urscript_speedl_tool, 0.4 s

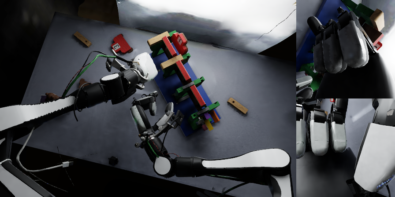R 48 829 202, 47 69 55, 79 -5 -61, 45, tips 43 108 72, 47 37 78, 26 78 11, 41 75 -2, 54 74 -18. L -57 872 291, -5 95 -31, 71 25 66, 53, tips 38 -110 78, 39 -31 81, 23 -72 15, 36 -75 1, 52 -72 -12. Camera 985, 0 97 24, 100 0 0

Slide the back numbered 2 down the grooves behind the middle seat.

speedl(in_tool([0.000, 0.000, 0.000, 0.00, 0.00, 0.00]), a=5) # right
rq_move(119) # right
set_thumb([0.000, 0.000, 0.000]) # right
set_index([0.000, 0.000, 0.000]) # right
set_middle([0.000, 0.000, 0.000]) # right
set_ring([0.000, 0.000, 0.000]) # right
set_little([0.000, 0.000, 0.000]) # right
speedl(in_tool([0.086, -0.050, 0.054, -0.05, 0.09, -0.26]), a=5) # left
rq_move(48) # left
set_thumb([-0.002, -0.011, 0.001]) # left
set_index([-0.002, 0.012, 0.002]) # left
set_middle([0.000, 0.000, 0.000]) # left
set_ring([0.000, 0.000, 0.000]) # left
set_little([0.000, 0.000, 0.000]) # left
